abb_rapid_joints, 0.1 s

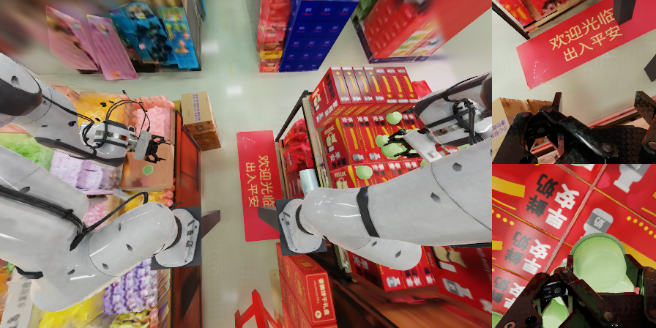R joints -33 22 -28 -127 17 145 -16, 265 -753 456, 0 0 -100, 86 51 0, 63. L joints 30 42 -2 -128 -51 141 9, 389 389 272, 0 -57 -82, -91 34 -24, 88. Camera 75 2 1094, 25 -7 -97, -8 -100 5
T_ROB_R: MoveAbsJ [-32.7,21.9,-28.1,-126.8,17.2,145.2,-15.6], vmax, fine, tool0;
T_ROB_R: g_MoveTo 63.1;
T_ROB_L: MoveAbsJ [30.4,42.4,-1.7,-128.0,-50.5,140.9,9.3], vmax, fine, tool0;
T_ROB_L: g_MoveTo 87.5;

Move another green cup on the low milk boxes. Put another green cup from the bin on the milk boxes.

T_ROB_R: MoveAbsJ [-32.5,21.9,-28.4,-126.7,17.3,145.2,-15.7], vmax, fine, tool0;
T_ROB_R: g_MoveTo 23.1;
T_ROB_L: MoveAbsJ [30.5,42.4,-1.7,-127.9,-50.6,140.9,9.5], vmax, fine, tool0;
T_ROB_L: g_MoveTo 87.8;
